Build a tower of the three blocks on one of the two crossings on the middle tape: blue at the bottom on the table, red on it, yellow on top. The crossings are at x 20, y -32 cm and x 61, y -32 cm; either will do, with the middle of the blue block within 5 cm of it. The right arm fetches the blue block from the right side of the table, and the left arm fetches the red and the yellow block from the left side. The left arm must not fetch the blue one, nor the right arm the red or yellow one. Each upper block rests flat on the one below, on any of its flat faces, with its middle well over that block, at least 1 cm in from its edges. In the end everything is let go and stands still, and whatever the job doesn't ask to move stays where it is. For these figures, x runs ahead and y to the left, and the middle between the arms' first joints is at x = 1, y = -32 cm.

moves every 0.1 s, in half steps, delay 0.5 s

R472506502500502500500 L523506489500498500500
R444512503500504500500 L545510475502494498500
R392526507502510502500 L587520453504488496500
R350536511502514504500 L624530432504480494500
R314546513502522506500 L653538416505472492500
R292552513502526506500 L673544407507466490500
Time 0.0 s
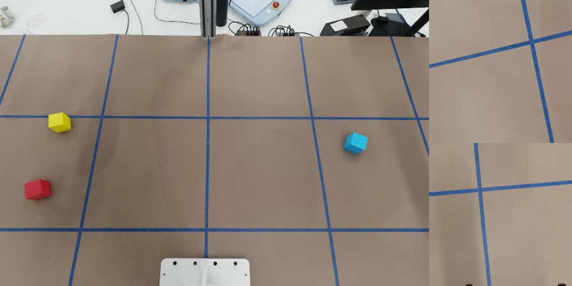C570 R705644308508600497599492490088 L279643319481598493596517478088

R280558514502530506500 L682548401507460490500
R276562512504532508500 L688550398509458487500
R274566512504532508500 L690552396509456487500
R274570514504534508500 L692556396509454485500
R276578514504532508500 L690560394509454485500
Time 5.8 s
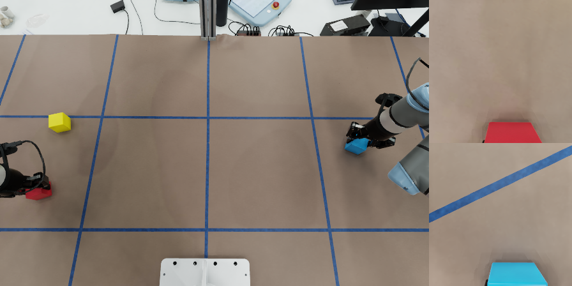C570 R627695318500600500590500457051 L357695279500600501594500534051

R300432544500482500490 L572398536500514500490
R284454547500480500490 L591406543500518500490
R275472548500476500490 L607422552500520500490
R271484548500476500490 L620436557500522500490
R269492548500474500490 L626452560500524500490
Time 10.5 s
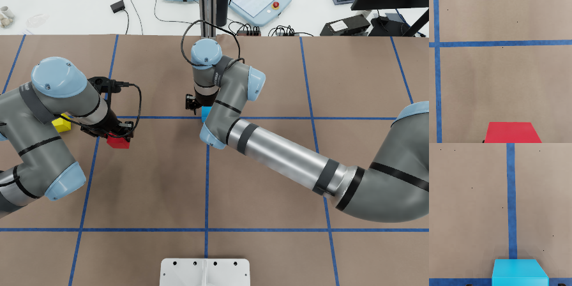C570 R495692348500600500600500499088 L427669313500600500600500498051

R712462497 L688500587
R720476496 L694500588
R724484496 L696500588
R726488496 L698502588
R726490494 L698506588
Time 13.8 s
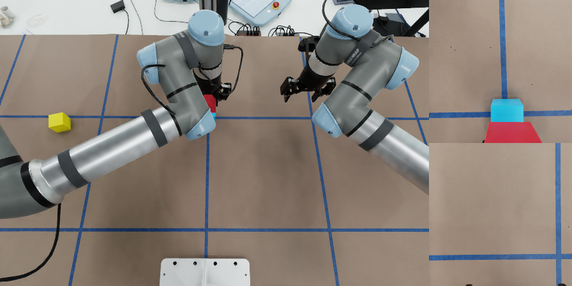C570 R571669346500600500600500498088 L495673346500600500600500498051

L506524502
L506518500
L506514500
L506510500
L506506500
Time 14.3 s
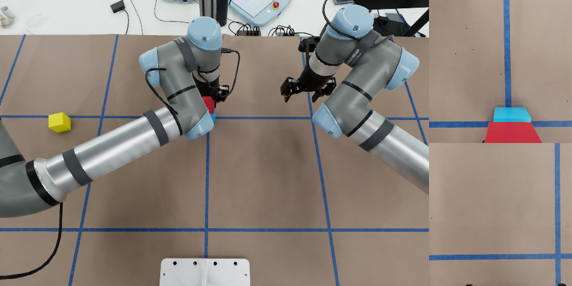C570 R571670346500600500600500498088 L494679348500600500600500499051

L506502500
L506500500
L506498500
L506498500
L504498500
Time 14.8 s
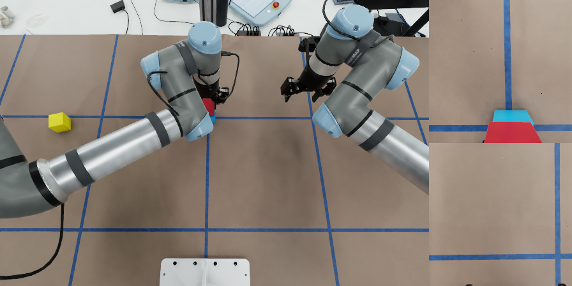C570 R571670346500600500600500498088 L494682348500600499600500499051

hold
hold
hold
hold
hold
L500500500500498500537
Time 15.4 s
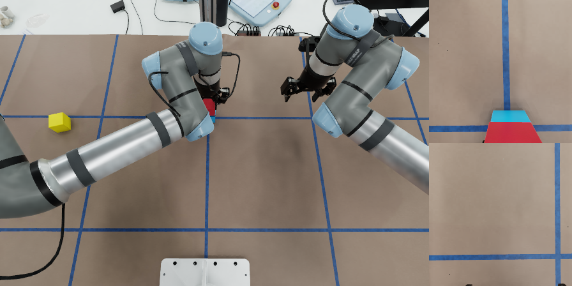C570 R571669346500600500600500498088 L495682348500600500600500498050

L500500500500498500537
L500500500500498500537
L500498500500498500537
L500472500500500500535
L500446500500500500520
L480402497500500500506
L456364499
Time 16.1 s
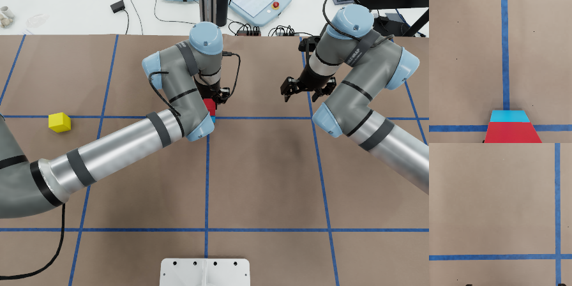C570 R571669347500600500600500498088 L495682348500600500600500499052

L402374496500496500500
L357392491500494500500
L319428487500492500500
L293456485500490500500
L279476484500490500500
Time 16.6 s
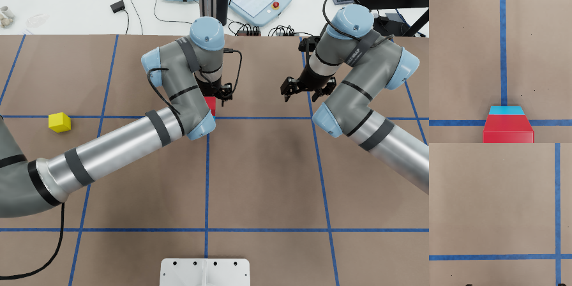C570 R571669347500600500600500498088 L495677348500600500600500499087

L272488482500488500500
L268492482500488500500
L268496482500486500500
L266496482500486500500
L266496480500486500500
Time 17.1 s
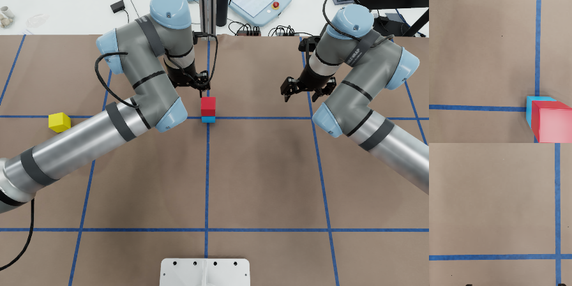C570 R571669347500600500600500498088 L475662346500600500600500502087

L268498480502486500500
L268498480502486500500
L268504480502486500500
L268508480500486500500
L270518480500488500500
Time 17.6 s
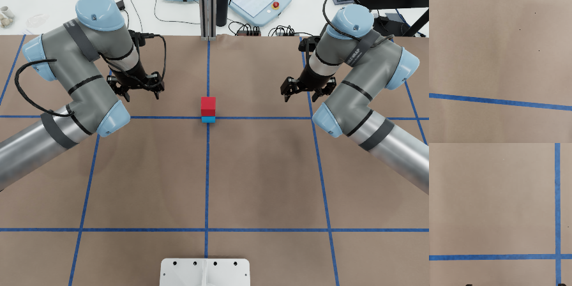C570 R571669347500600500600500498088 L441662344500600499600500509087

L270526482500488500500
L274538482500488500500
L278550482500490500500
L303556482500492500500
L323562485500492500500
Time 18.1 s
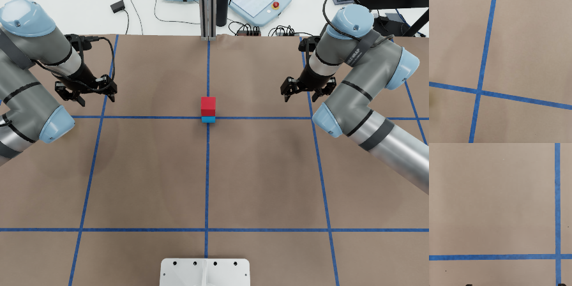C570 R571669347500600500600500498088 L407662341500600500599500516087

L373546488
L417532491
L452518495
L474508498
L486504499
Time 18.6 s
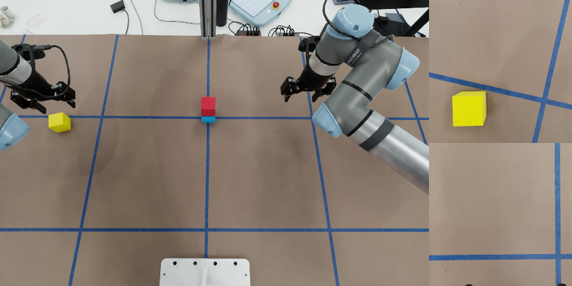C570 R571669347500600500600500498088 L375668338500600500598500522087

L490502501
L494500500
hold
hold
hold
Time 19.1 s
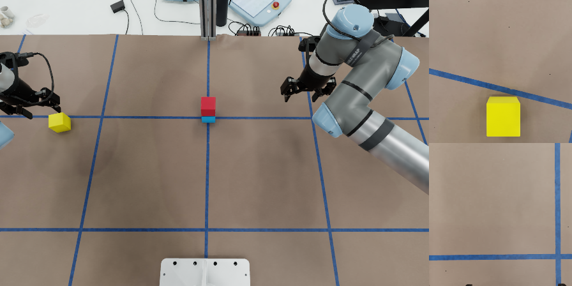C570 R571669347500600500600500498088 L363673337500600500597500524087

hold
hold
L500520504
L499540510
L497570514
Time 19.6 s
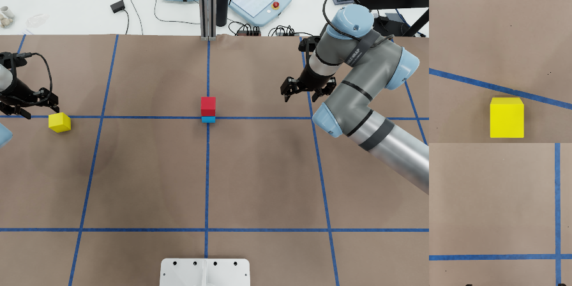C570 R571669347500600500600500498088 L361673337500600500597500524087

L499594516
L499606514
L499610512
L500596508
L502580506
L504556502
L504534502
L504520500
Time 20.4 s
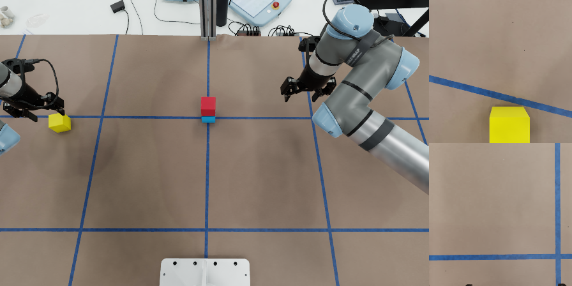C570 R571669347500600500600500498088 L360683339500600500597500524087

L504510500
L504506500
L504504500
L504502500
hold
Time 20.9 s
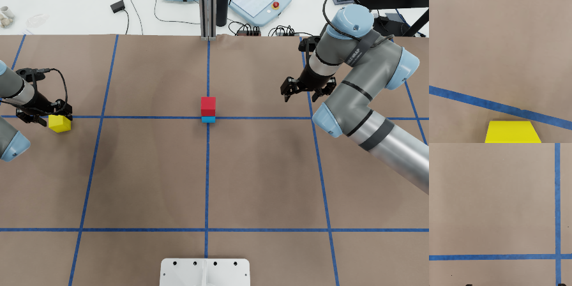C570 R571669347500600500600500498088 L360694340500600500597500524087

hold
hold
hold
hold
L500500500500500500460
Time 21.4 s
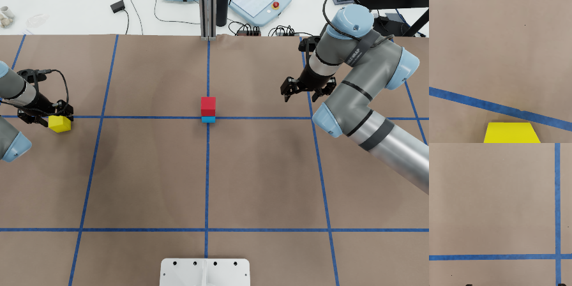C570 R571669347500600500600500498088 L360695340500600500597500524087

L500500500500500500460
L500500500500500500460
hold
L500500500500500500460
L500500500500500500460
L500500500500500500460
L500500500500500500460
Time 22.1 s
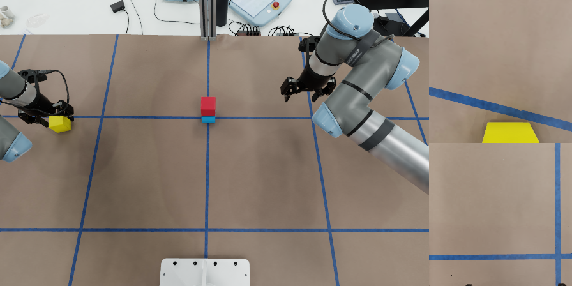C570 R571669347500600500600500498088 L361695340500600500597500524082

L500500500500500500460
hold
hold
hold
hold
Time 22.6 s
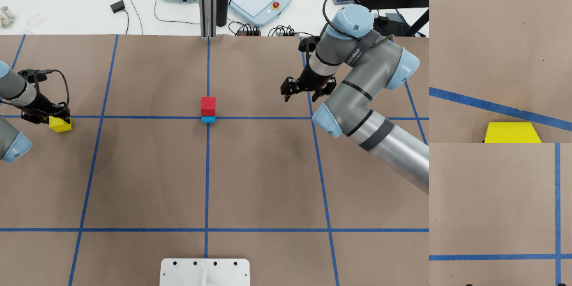C570 R571669347500600500600500498088 L361695340500600500597500524051

L500474500
L502448500
L514398501
L522358503500502500490
L550334503500506500490
L576322503500508500490
L613336505500510500490
L645350507500510500490
L673384507500512500490
L691412508500512500490
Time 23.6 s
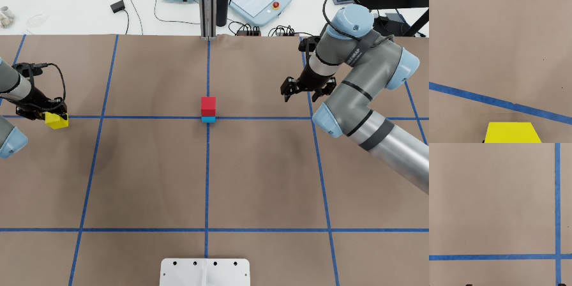C570 R571669347500600500600500498088 L363685340500600500597500524051

L707444507500514500490
L715466509500514500490
L721480508500514500490
L723490508500514500490
L723496508500514500490
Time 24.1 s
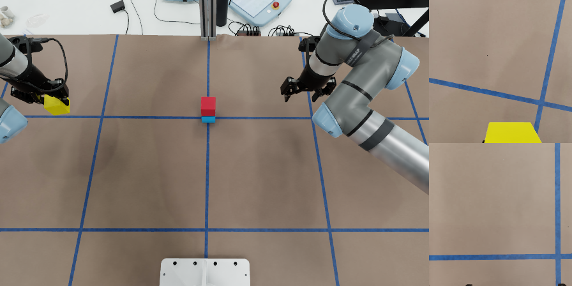C570 R571669347500600500600500498088 L380662341500600500598500519051

L723498510500514500490
L723500510500514500490
L723500510500514500490
L723500508500514500490
L725500508500512500490
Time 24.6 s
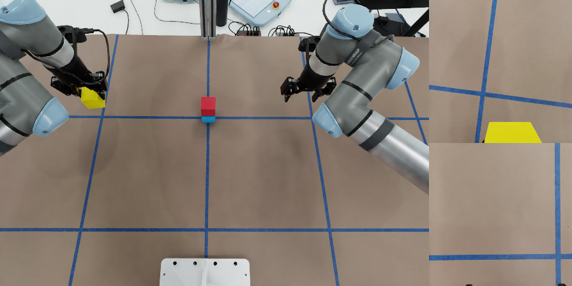C570 R571669347500600500600500498088 L412656343500600500599500512051

L725502508500512500490
L725502508500510500490
L721506508500508500490
L721508508500508500490
L693516508
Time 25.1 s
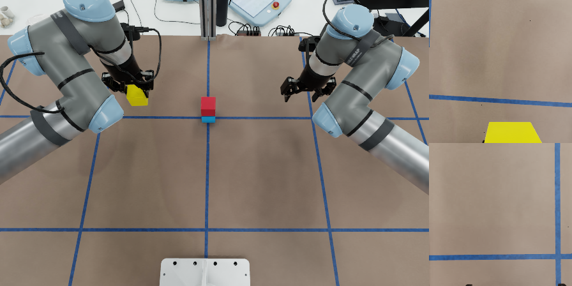C570 R571669347500600500600500498088 L445656344500600500600500504051

L665524506
L614520503
L572516502
L540508502
L520504501
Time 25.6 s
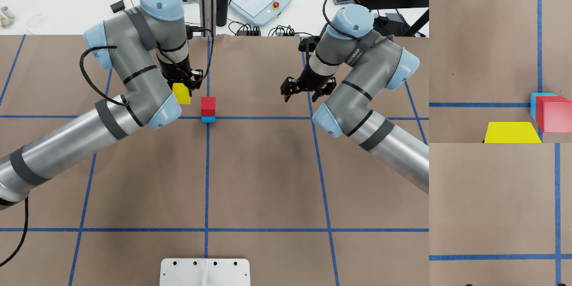C570 R571669347500600500600500498088 L478657346500600500600500499051

L510502499
L506502500
hold
hold
hold
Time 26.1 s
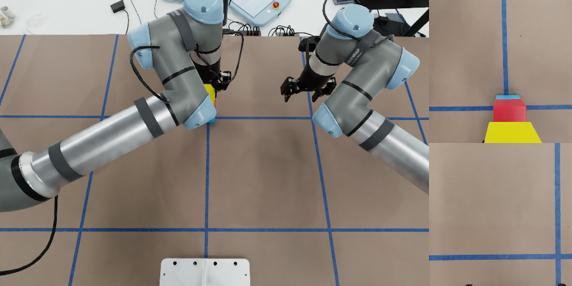C570 R571669347500600500600500498088 L495660347500600500600500498051

hold
hold
L496514506500498500490
L495530512500496500490
L495540514
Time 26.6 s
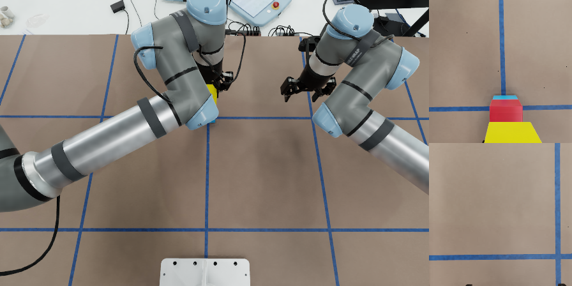C570 R571669347500600500600500498088 L496660347500600500600500498051

L495546514500494500490
L497542510
L498538506
L498532504
L500526502
L500520502
L500516500
L500510500
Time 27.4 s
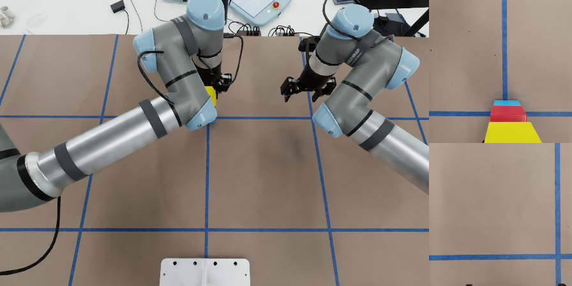C570 R571669347500600500600500498088 L495665348500600500600500500051

L500506500
hold
hold
hold
hold
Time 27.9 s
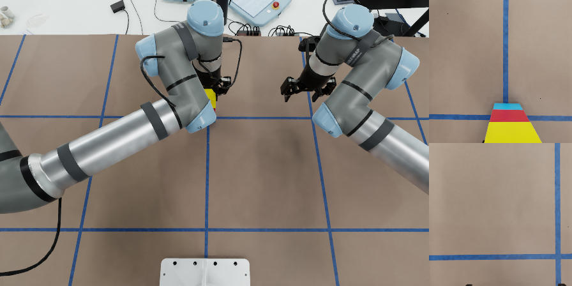C570 R571669347500600500600500498088 L495669349500600500600500501051

L500500500500500500537
L500498500500500500537
L500498500500500500537
L500496500500500500537
L500472500500500500535
L500448500500500500520
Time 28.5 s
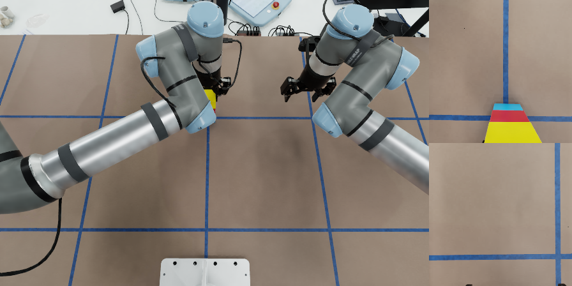C570 R571669347500600500600500498088 L495670349500600500600500501051

L488400501500500500506
L474360504
L426356507
L382366505
L338402506
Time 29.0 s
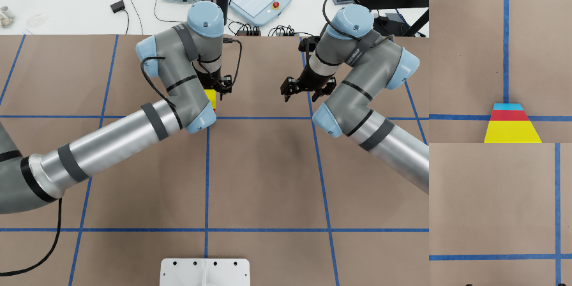C570 R571669347500600500600500498088 L495669348500600500600500501085

L310432506
L318458503
L332474504
L380484501
L420490503
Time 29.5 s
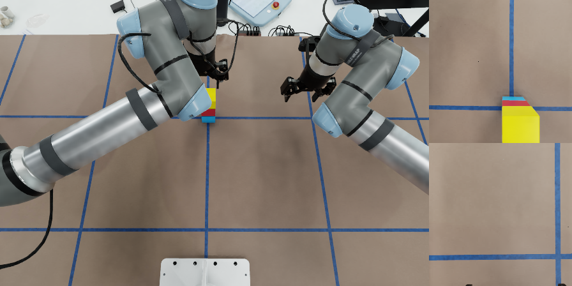C570 R571669347500600500600500498088 L489652349500600500600500501087

L454494501
L474498502
L484498503
L490498503
L492498502
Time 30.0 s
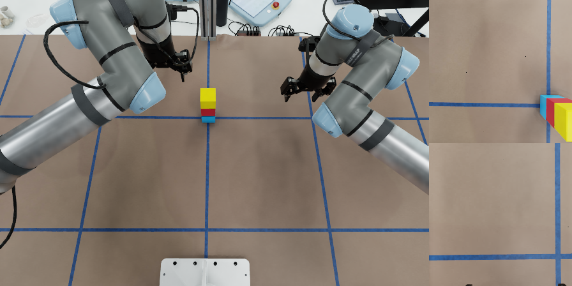C570 R571669347500600500600500498088 L465645349500600500600500501088

L496500502
hold
hold
hold
hold
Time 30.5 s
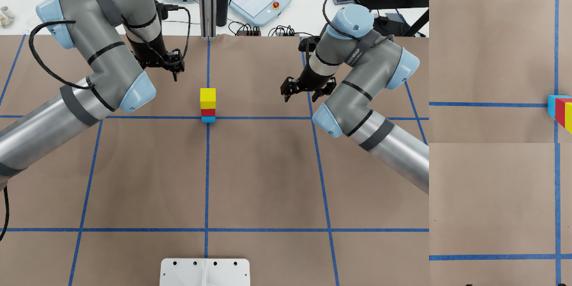C570 R571669347500600500600500498088 L461644349500600500600500501088

hold
hold
hold
hold
hold
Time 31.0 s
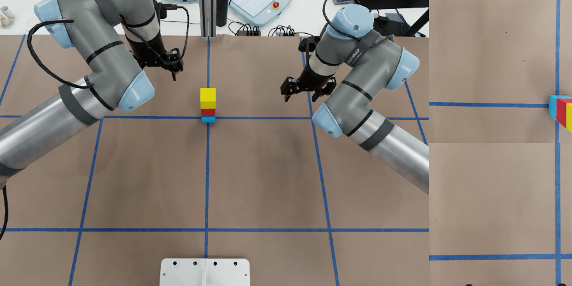C570 R571669347500600500600500498088 L460644349500600500600500501088

hold
hold
hold
hold
hold
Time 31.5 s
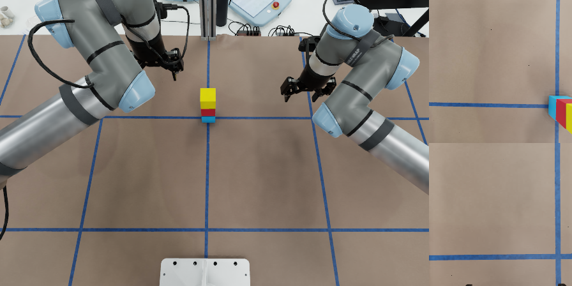C570 R571669347500600500600500498088 L461644350500600500600500501088

done
